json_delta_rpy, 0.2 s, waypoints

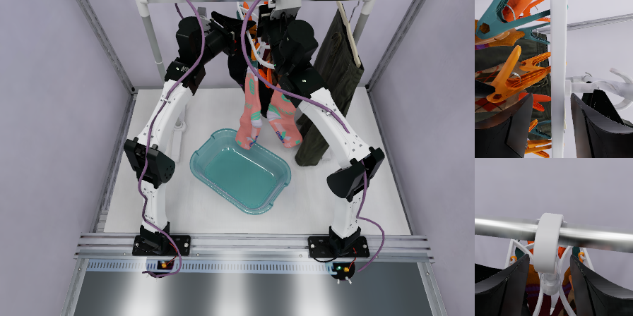R 503 -55 544, 94 17 29, 18 -98 2, 43. L 512 -5 485, 73 -68 6, -14 -6 99, 42. Camera -184 7 962, 49 3 -87, 1 -100 -3

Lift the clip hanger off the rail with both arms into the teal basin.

{"right": {"position": {"x": 0.0, "y": -0.1, "z": -1.9}, "rotation": {"roll": 0.2, "pitch": 0.4, "yaw": -0.2}, "grip": 0.49}, "left": {"position": {"x": -2.3, "y": 1.0, "z": 4.9}, "rotation": {"roll": 0.0, "pitch": 0.0, "yaw": -0.2}, "grip": 0.48}}
